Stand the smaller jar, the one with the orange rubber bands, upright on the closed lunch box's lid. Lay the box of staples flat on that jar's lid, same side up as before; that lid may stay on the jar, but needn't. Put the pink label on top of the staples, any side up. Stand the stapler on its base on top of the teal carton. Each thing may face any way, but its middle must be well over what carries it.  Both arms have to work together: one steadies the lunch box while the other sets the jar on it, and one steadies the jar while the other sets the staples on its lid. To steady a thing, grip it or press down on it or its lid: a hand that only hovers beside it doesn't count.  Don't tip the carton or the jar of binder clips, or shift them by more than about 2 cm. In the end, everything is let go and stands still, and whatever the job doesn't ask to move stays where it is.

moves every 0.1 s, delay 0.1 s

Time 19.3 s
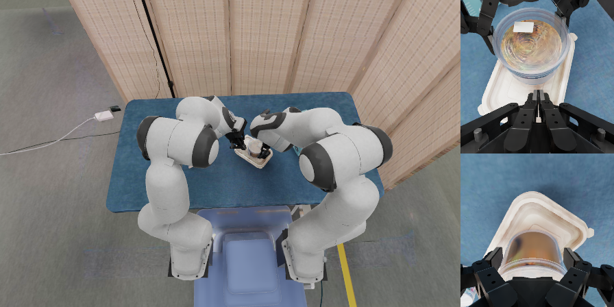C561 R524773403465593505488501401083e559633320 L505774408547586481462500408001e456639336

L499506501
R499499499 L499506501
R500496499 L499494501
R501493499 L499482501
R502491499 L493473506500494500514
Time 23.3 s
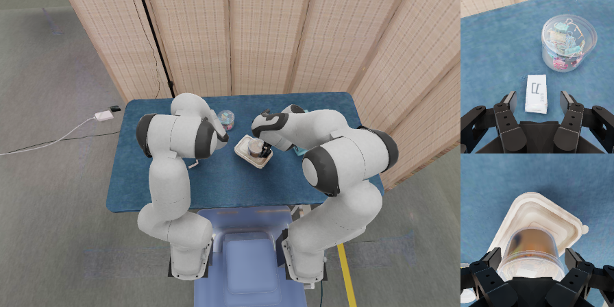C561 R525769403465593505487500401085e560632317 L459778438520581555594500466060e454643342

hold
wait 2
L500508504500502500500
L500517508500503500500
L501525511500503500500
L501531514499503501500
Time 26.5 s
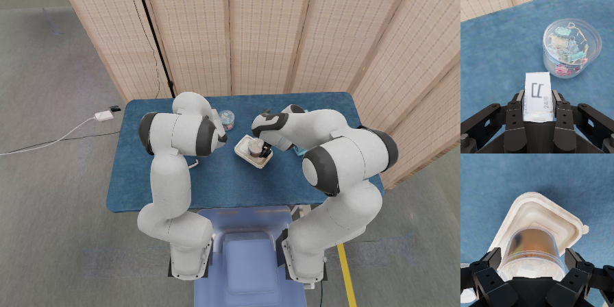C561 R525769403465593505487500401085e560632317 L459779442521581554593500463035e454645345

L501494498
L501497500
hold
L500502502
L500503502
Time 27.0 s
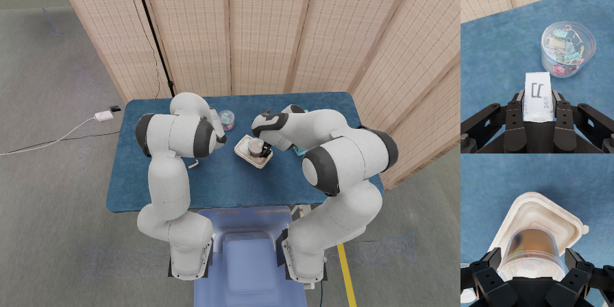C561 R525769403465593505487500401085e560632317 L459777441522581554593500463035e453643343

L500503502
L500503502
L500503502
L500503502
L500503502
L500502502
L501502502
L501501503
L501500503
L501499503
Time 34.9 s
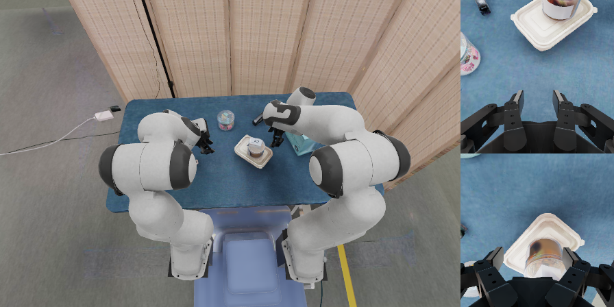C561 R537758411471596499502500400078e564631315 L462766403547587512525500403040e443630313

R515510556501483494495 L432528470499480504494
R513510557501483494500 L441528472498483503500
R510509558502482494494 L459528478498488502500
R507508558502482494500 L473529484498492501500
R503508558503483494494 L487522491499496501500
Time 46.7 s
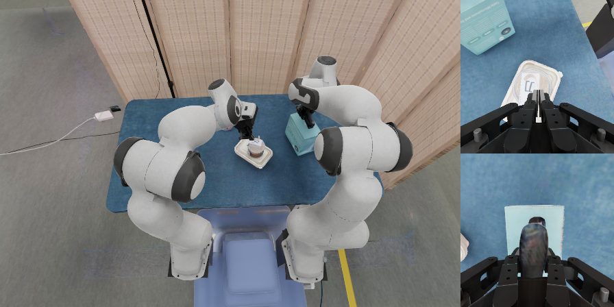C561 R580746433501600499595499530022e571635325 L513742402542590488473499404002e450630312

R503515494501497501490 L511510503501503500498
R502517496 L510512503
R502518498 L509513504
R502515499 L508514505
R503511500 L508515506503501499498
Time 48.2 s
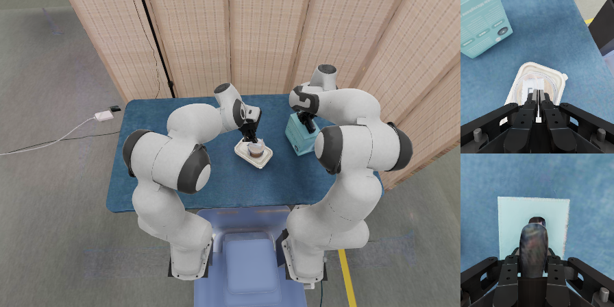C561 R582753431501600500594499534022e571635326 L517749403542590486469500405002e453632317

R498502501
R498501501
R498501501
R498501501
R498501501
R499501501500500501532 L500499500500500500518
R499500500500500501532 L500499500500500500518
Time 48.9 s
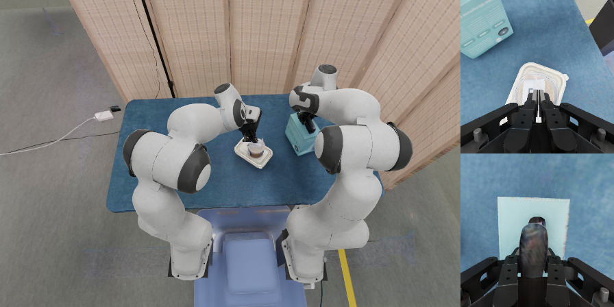C561 R582753431500600500594500533022e571635326 L518749403542590486469500405003e453632318

R499500500500500500532 L500499500500500500516
R501501499499500500523 L500499500500500500507
R503500499499500499514
R505499499
R505483499500501499509 L499488499
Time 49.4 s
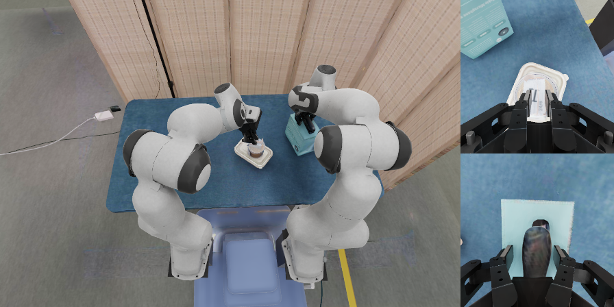C561 R581754431499600500594501534054e571635326 L518749403542590487469500405020e453632317

R505469499500501499509 L499476499
R504449498500501499521 L497463499500500500507
R503434496499500500514 L493454497499500501507
R502434494498500500519 L479453497498499502540
R502440493498500500509 L465456498498499502536
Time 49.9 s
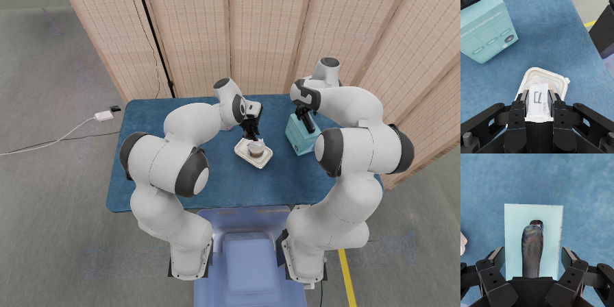C561 R582743433500600501594500533077e571634323 L519741405544589488469502405028e451631314

R501461492498500500507 L460465499498499503540
R501479492 L459474498497499503540
R501492492 L471484496497500503538
R501497492 L483492494497501502530
R501497492 L491497493498501502521
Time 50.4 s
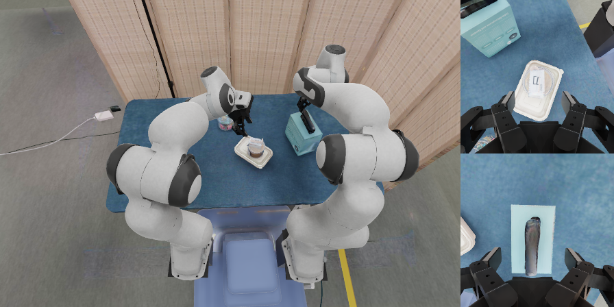C561 R582731433500600502594500533085e570632318 L508730406544589489471502404068e447629307

R501497494 L494499492498502502512
R501496496 L494499493498502502500
R501495498 L494499493498502502500
R500496499 L495499494
R499497500 L496498496
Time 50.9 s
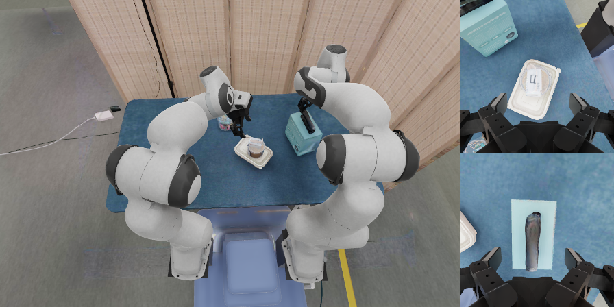C561 R582731431500600500594501533085e570632317 L507730405543589487470501405085e447629307

L497498498
L499499499
hold
hold
hold
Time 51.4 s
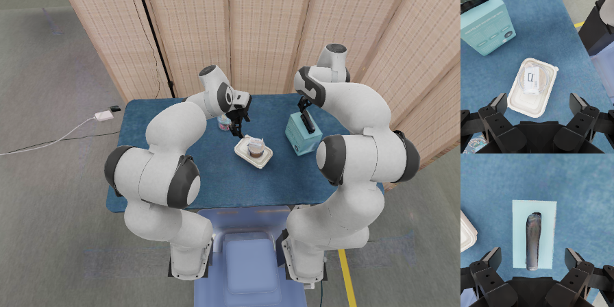C561 R582730431500600500594500534085e570632317 L506729405542590486469500405085e447629306

hold
hold
hold
hold
hold
hold
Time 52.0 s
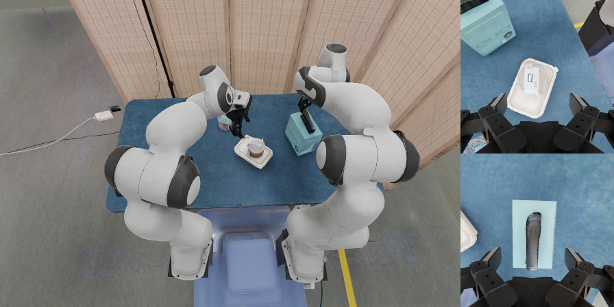C561 R582730431500600500594500534085e570632317 L507729405542590486469500405085e447629306

hold
hold
hold
hold
hold
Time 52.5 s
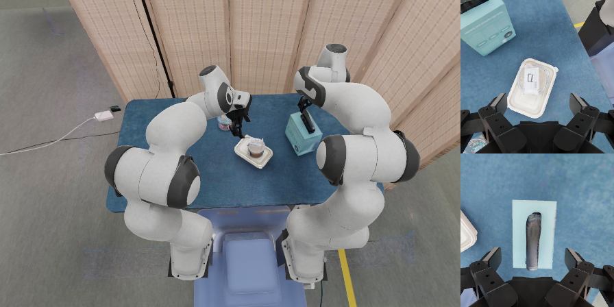C561 R582730431500600500594500534085e570632317 L506729404542590486469500405085e447629306

hold
hold
hold
hold
hold
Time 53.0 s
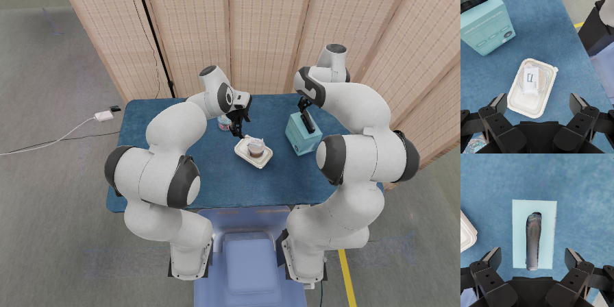C561 R582731431500600500594501534085e570632317 L506729404542590486469500405085e447629306

done
